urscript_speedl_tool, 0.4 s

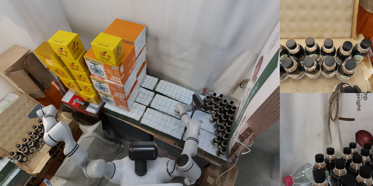R 526 1217 655, 85 40 34, 37 0 -93, 51. L -636 1109 467, -34 92 21, 47 -3 88, 24. Camera 1303, -2 84 54, 100 2 0

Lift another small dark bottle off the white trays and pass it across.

speedl(in_tool([-0.002, -0.002, 0.002, -0.01, 0.01, 0.00]), a=5) # right
rq_move(223) # right
speedl(in_tool([-0.004, -0.002, 0.007, 0.00, -0.01, 0.00]), a=5) # left
rq_move(255) # left
